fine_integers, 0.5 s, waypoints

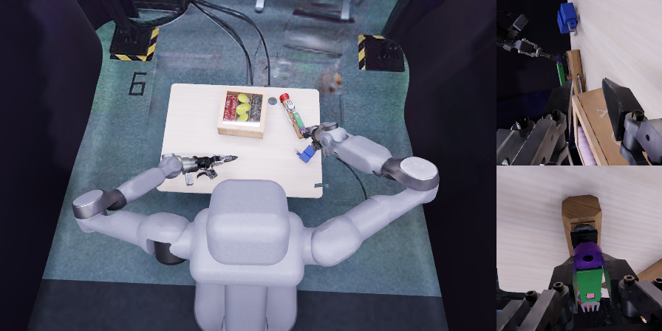R 567 -249 79, 51 23 -83, -42 91 0, 25. L 397 77 104, 28 -91 -31, 4 34 -94, 27. Camera -40 0 1374, 30 1 -95, 4 -100 0
56745,-24921,7883,-5542,24986,1659,2524,39741,7709,10369,-1930,23462,-16638,2697

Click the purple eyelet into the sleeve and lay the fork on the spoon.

56753,-24967,6940,-5548,24999,1648,0,39749,7720,10368,-1935,23458,-16630,2766
